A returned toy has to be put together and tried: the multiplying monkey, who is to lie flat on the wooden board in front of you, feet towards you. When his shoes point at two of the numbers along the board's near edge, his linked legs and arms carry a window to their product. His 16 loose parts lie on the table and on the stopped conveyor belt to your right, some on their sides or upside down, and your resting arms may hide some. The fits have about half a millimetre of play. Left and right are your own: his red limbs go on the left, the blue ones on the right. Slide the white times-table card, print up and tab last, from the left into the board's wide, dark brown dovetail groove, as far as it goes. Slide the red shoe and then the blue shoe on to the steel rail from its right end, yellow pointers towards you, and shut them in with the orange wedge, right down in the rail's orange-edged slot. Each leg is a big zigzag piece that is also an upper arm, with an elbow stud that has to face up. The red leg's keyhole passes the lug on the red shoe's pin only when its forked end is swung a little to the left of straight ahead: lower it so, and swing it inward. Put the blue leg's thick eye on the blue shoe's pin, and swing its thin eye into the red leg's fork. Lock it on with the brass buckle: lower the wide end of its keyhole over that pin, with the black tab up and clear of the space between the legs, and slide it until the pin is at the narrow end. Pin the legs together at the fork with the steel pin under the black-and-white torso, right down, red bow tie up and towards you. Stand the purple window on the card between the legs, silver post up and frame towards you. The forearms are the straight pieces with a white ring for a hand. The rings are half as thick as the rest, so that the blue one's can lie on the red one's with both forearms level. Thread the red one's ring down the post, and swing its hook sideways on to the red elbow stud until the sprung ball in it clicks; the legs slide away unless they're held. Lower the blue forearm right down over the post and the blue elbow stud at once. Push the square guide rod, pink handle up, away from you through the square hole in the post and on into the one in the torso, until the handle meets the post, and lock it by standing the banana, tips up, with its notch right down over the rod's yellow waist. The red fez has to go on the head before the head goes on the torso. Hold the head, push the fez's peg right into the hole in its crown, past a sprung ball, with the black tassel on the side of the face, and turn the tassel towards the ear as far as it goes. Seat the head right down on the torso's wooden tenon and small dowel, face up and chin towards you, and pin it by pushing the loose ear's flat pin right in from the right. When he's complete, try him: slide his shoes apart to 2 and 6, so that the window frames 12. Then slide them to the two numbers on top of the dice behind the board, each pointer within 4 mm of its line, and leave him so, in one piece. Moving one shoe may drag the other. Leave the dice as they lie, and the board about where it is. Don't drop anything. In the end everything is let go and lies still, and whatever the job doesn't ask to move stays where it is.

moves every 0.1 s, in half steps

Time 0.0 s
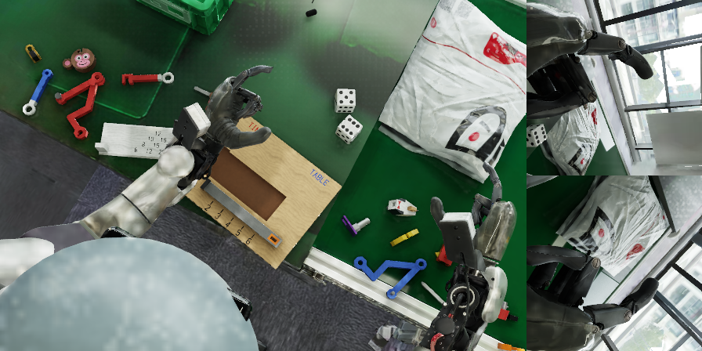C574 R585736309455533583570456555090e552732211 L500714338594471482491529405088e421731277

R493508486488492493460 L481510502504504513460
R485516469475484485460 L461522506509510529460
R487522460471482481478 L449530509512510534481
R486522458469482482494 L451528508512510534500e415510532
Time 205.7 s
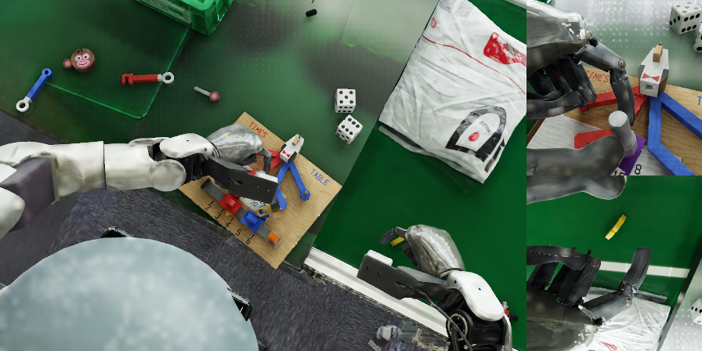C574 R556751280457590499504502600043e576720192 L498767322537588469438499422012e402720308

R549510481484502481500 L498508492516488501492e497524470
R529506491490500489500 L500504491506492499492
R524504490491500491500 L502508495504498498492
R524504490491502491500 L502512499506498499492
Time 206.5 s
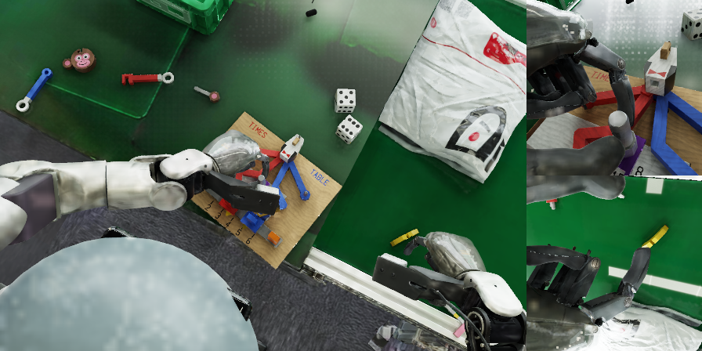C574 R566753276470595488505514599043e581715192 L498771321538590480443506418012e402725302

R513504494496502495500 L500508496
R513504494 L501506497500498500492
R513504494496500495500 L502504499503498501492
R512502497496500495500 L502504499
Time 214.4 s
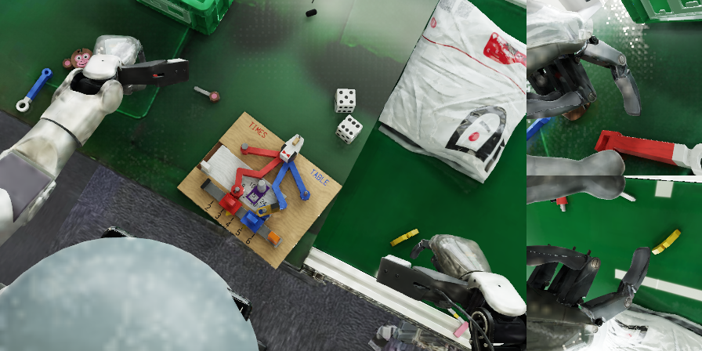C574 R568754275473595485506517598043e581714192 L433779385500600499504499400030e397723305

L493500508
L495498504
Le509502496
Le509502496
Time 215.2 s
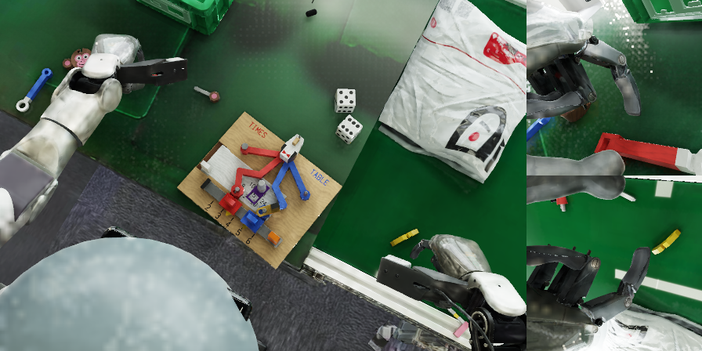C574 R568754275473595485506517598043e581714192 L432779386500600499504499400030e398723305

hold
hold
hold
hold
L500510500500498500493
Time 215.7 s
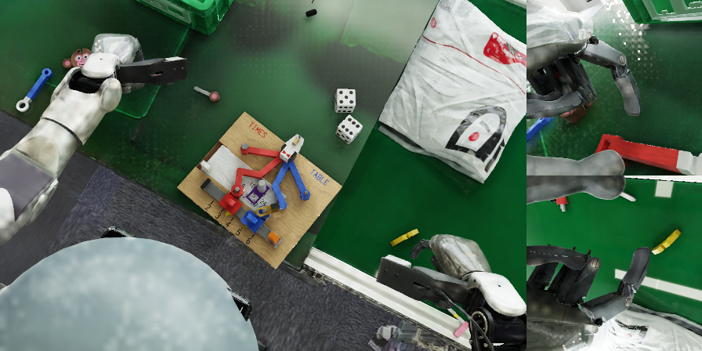C574 R568754275473595485506517598043e581714192 L432779386500600500504500400030e399723305

L500518500500498500493
L500520500
L500516500
L500510500
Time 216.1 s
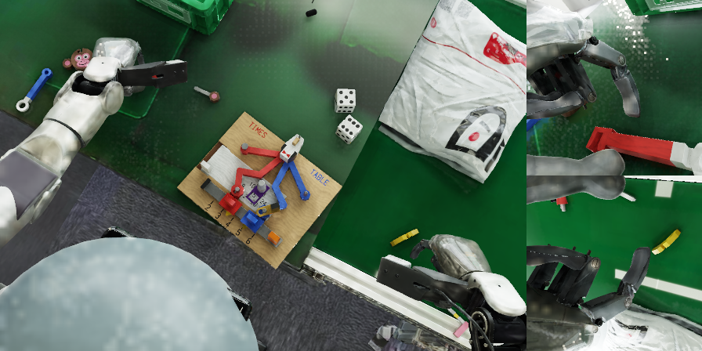C574 R568754275473595485506517598043e581714192 L432783386500600499505499400029e400722306

L503508501
L503508501
L502508499
L500508500
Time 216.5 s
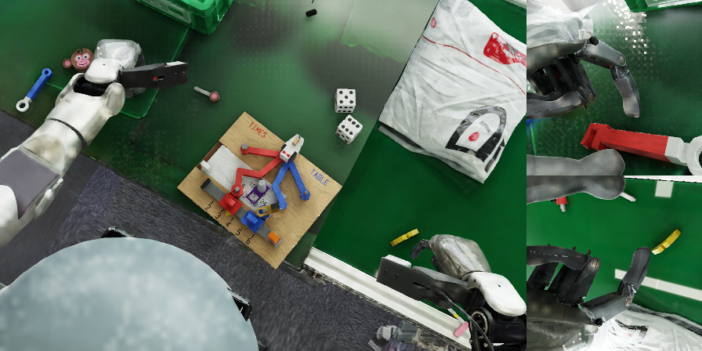C574 R568754275473595485506517598043e581714192 L432784386500600499505499400029e401722306

L501510502
L503506501500502500474
L503500501500502500474
L500498500500500500494
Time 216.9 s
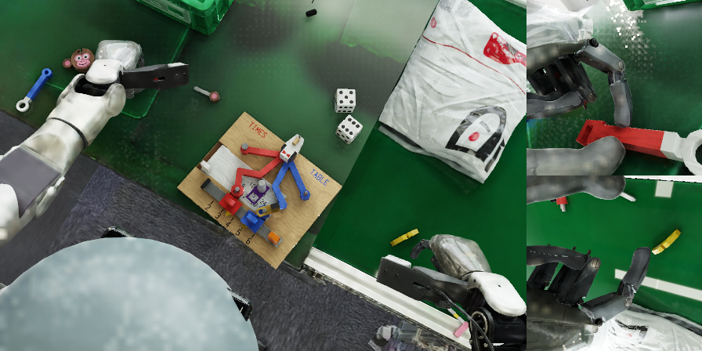C574 R568754275473595485506517598043e581714192 L432786386500600499504499400009e402722307

L500500500500500500494
L498500501500500500494
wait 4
R481508520503498501487 L500482500
R459514540504496503487 L502464499
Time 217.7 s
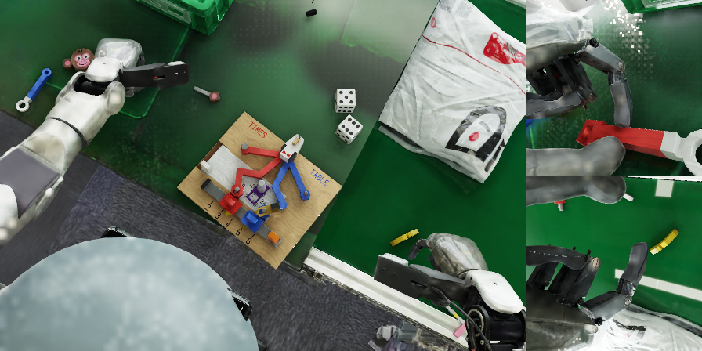C574 R568755276473595485506517598036e581715193 L432784386500600499504499400009e401722306

R447514550507496505500 L497462499
R447512552507496505500 L511472486502510499494
R447514550506496504500 L528476475502520499494
R447512552506496504500 L534482468500522500494
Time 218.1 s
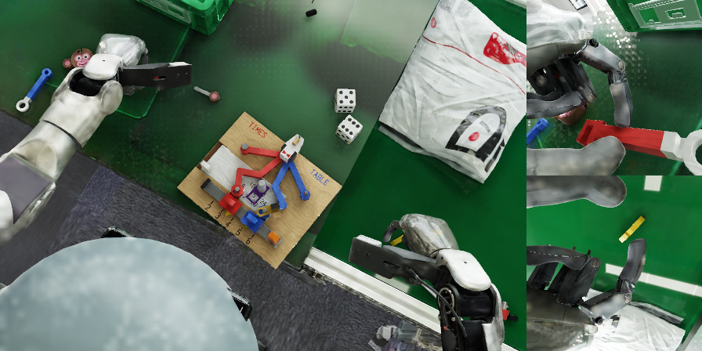C574 R556759286471595488503514599030e575720202 L436776383501600500495500400009e397724303

R447514550507494505500 L534486468500522500494
R446514553507494505500 L537492467500526500494
R448512549507496505500 L539496466500526500494
R447510552507496505500 L537494467501526502494
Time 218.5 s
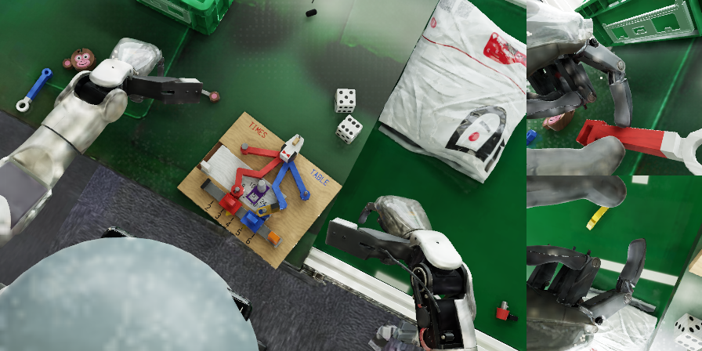C574 R547763295468594490500510599030e570723210 L444774377502600500479500402009e395725302

R445512551506494504500 L539494466501526502494
R445512551506494504500 L538494468500524500494
R447512550507496505500 L538494468500526500494
R447512552507496505500 L538492468500526500494
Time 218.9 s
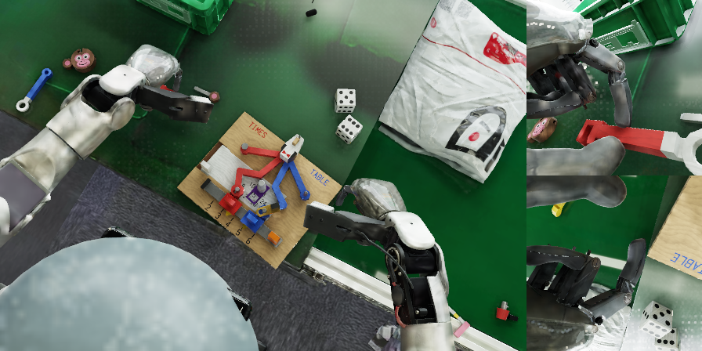C574 R536767305465594493496506600030e562724220 L453773369501600499458500409009e394725302

R447510550506494504500 L539492470500524500494
R445510551506494504500 L539490470501526502494
R446510553507494505500 L541490469503528501494
R447510550507494505500 L540490472502526499494
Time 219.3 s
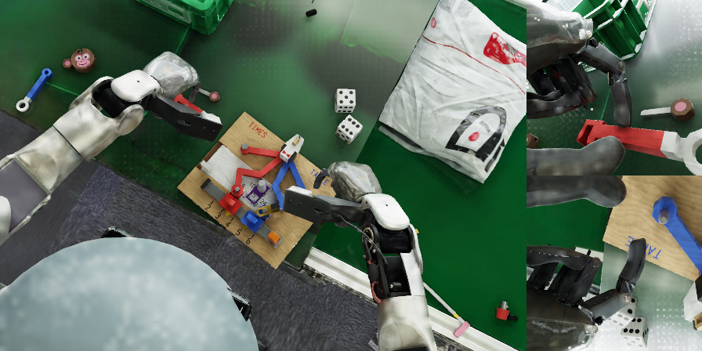C574 R526771315463593496493502600030e555723229 L462771362501600499442500419009e395725303

R466502532 L544490467502528499494
R486496511 L552488461502532499494
R500496504 L538490473500522500494
R499496503 L540490472500524500494
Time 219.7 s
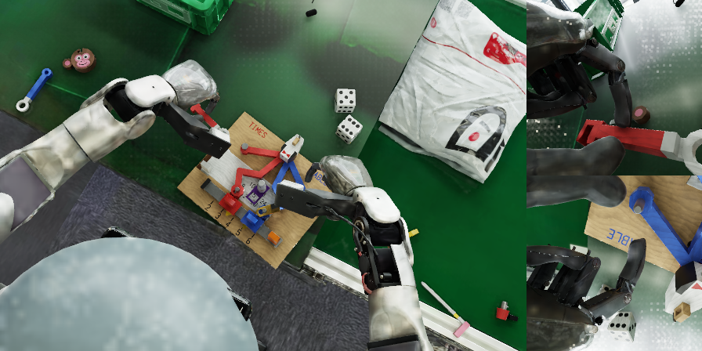C574 R523771317462592496492501600030e552722233 L470769356501600499427500432009e397723305

R499496503 L551488462502532499494
R499496503 L540490472502522499494
L540490472502522499494
L549490463500532500494
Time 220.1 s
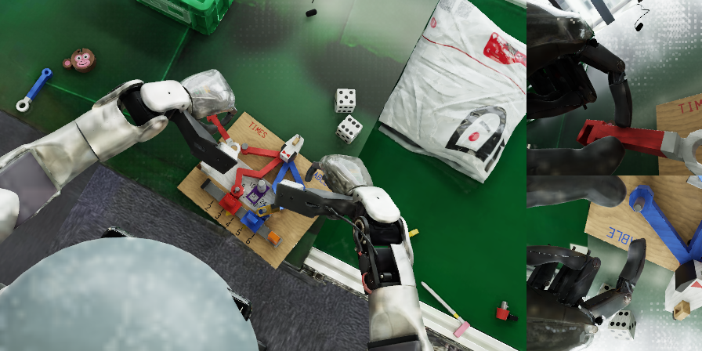C574 R523771317462592496492501600030e552722233 L479768348501600499415500448009e401721307

L542490471499524498494e519484520
L541488474502522499494e520482519
L544490467503530501494
L541490474502524499494
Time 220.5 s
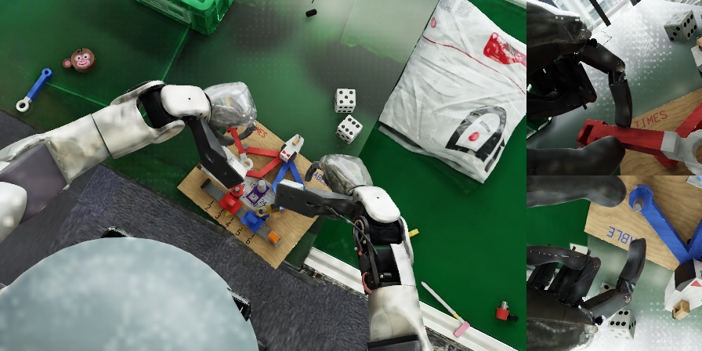C574 R523771317462592496492500600030e552722233 L487766342501600499406501465009e406718310

L536490478502518499494
L533494477502520499494
L535492476501520497495
L527494482500514500495
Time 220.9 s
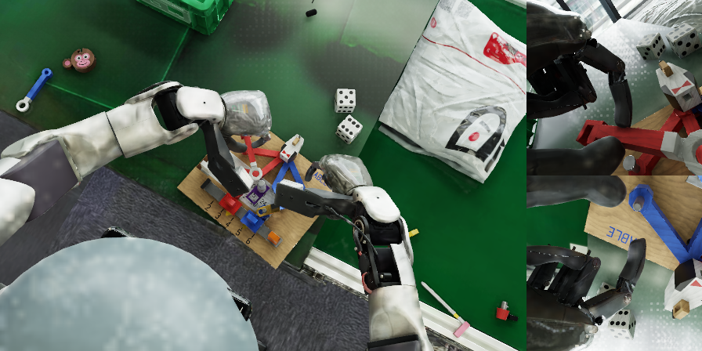C574 R523771317462593496492500600030e552722233 L494765337502600499403501478009e411716311

L519496489500510500495
L513504494502506499495
L507512497
L506514495500504500495
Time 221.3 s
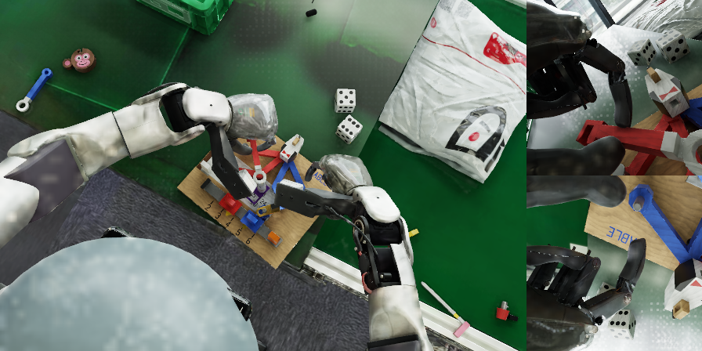C574 R523771317462593496492500600030e552722233 L496766336502600499402502482009e413715312

L506512495e505492506
L505510497e506490508
L503508501
L503510501500502500495
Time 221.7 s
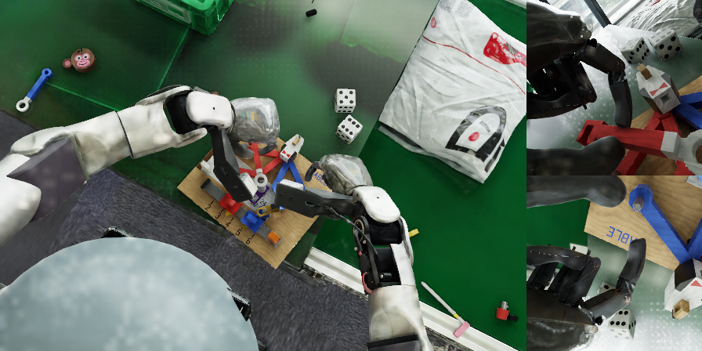C574 R523771317462593496492500600030e552722233 L496768335502600499401502483009e414714312

L504508498
L504504498
hold
hold
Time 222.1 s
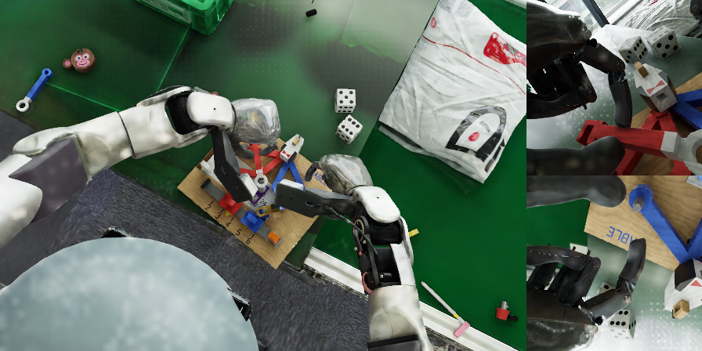C574 R523771317462593496492500600030e552722233 L497769335502600499401502484009e415714312

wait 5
R497512499500502500493
R496520500500502500493
R492524497
R491520495
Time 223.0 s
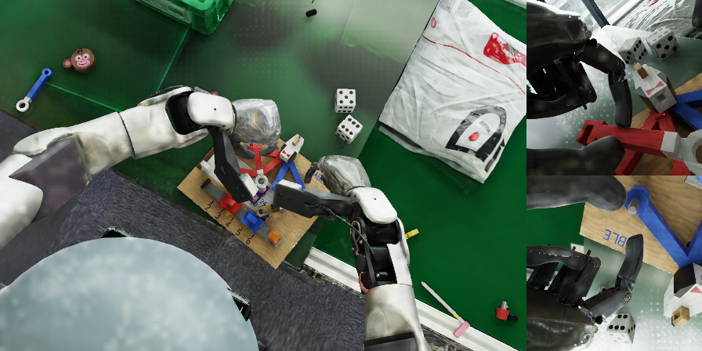C574 R522774318462593497493500600023e550722234 L497769335502600499401502484009e415714312

R494512496
R496512497
R496514497
R496512497
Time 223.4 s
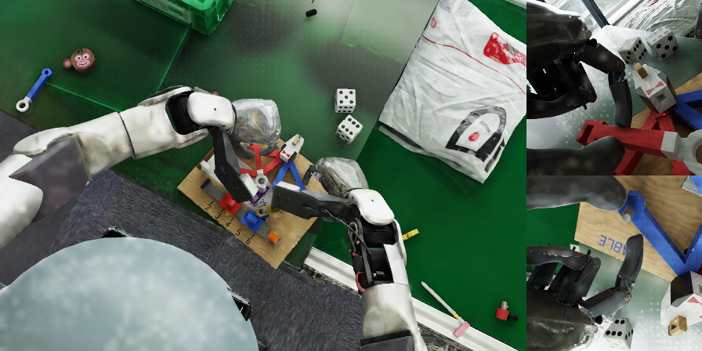C574 R522776318462593497493500600023e549722234 L497769335502600499401502484009e415714312

R496510497
R496512497
R496510497498500501480
R499504498498500501480
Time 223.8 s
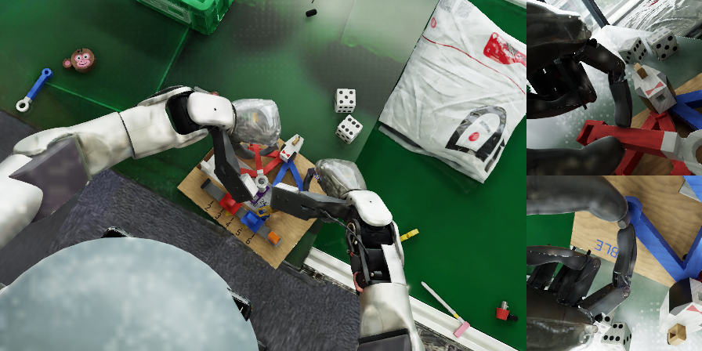C574 R521777317462593497493501600007e548722235 L497769335502600499401502484009e415714312

hold
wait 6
L500502500
L500506500
L500508500
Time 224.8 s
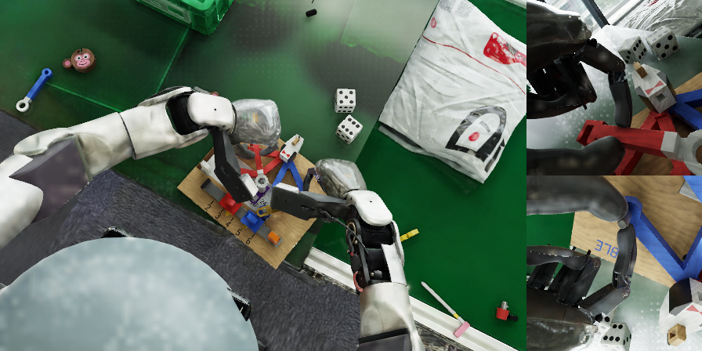C574 R521777317462592496493501600006e548722235 L497769335502600499401502484009e416714312

L499508498
L499506498
L498506496
L498506496
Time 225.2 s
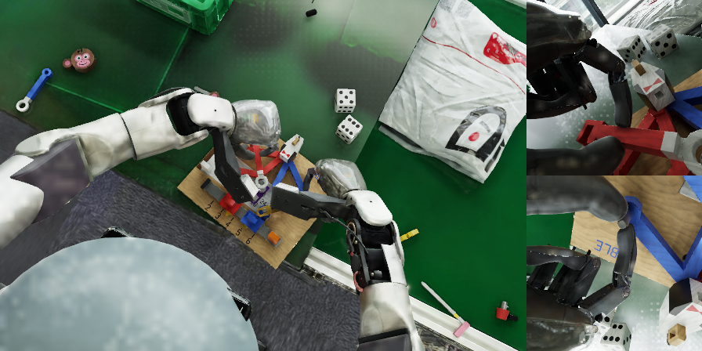C574 R521777317462592496493501600006e548722235 L497770335502600499401502484009e416714312

L501504497
L503504501
L501504502e502490508
L499502503e498490510
